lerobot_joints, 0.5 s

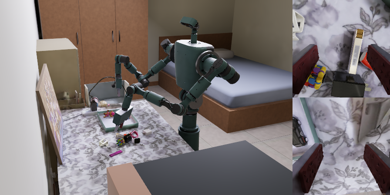R joints 141 -82 61 89 35 -129 -130, 420 -378 135, 0 -1 -100, -22 -98 1, 43. L joints -129 -99 141 -72 -23 84 -7, 552 99 80, 23 -24 -94, -73 -69 0, 50. Camera 949 1675 872, -32 -88 -34, -94 35 0
{"right_j1.pos": 141.1, "right_j2.pos": -81.7, "right_j3.pos": 60.9, "right_j4.pos": 89.0, "right_j5.pos": 35.4, "right_j6.pos": -128.8, "right_j7.pos": -130.1, "right_grip.pos": 50, "left_j1.pos": -128.8, "left_j2.pos": -99.4, "left_j3.pos": 141.4, "left_j4.pos": -71.7, "left_j5.pos": -22.7, "left_j6.pos": 83.8, "left_j7.pos": -6.8, "left_grip.pos": 58}

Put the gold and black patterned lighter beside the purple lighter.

{"right_j1.pos": 141.1, "right_j2.pos": -81.7, "right_j3.pos": 60.9, "right_j4.pos": 89.0, "right_j5.pos": 35.4, "right_j6.pos": -128.8, "right_j7.pos": -130.1, "right_grip.pos": 50, "left_j1.pos": -129.3, "left_j2.pos": -98.6, "left_j3.pos": 144.5, "left_j4.pos": -72.5, "left_j5.pos": -27.2, "left_j6.pos": 82.2, "left_j7.pos": -0.4, "left_grip.pos": 58}
